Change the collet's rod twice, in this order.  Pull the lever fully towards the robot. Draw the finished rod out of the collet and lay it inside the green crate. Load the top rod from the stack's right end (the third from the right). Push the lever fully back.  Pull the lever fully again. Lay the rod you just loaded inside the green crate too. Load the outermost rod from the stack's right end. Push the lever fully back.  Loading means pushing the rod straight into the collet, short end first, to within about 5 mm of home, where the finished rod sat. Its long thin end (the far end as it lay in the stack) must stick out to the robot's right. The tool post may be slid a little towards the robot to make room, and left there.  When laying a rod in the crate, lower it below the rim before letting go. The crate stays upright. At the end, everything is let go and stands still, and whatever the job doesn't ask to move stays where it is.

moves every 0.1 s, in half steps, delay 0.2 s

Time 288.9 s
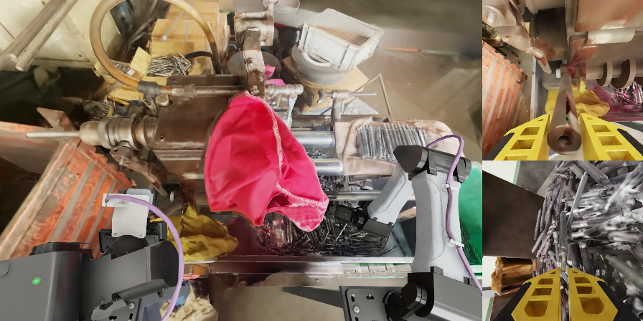C562 R562700314424543549555582514004 L452615279498575566600506497026

R520500482491512505500
R522500480491512505500
R527502479492514503500
R527504479490514503500
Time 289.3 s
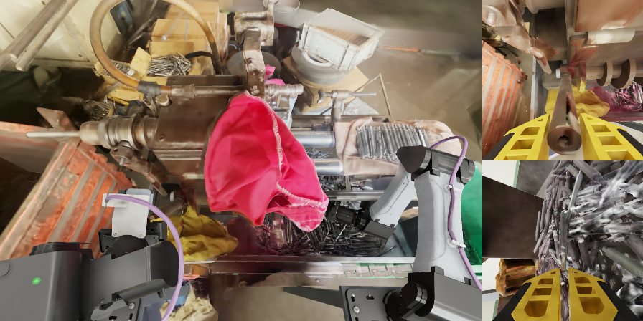C562 R564699313425543551554583510004 L452615279498575566600506497026

R527504477490514503500
R525504477490514503500
R523502474492514503500
R521502474492512503500
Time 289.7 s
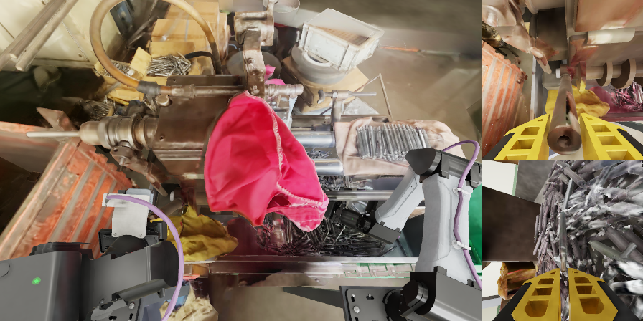C562 R568699311429543555554584505004 L452615279498575566600506497026

R517500478494510503500
R512502479494508501500
R506502483507498493500
R502502484518490482500
